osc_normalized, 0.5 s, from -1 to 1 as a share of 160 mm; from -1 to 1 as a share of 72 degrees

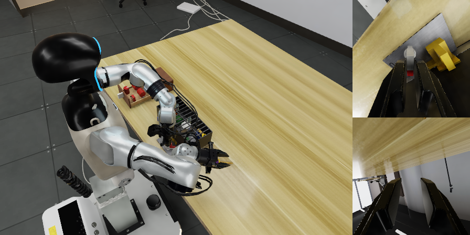R 325 -234 120, 81 -33 -48, 47 86 21, 27. L 214 -27 37, 0 0 -100, 58 82 0, 8. Camera -16 -480 790, 33 56 -76, 86 -51 0

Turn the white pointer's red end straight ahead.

[0.000, 0.000, 0.000, 0.000, 0.000, 0.000, 0.29, 0.001, -0.001, 0.000, -0.002, 0.005, 0.278, 1.00]
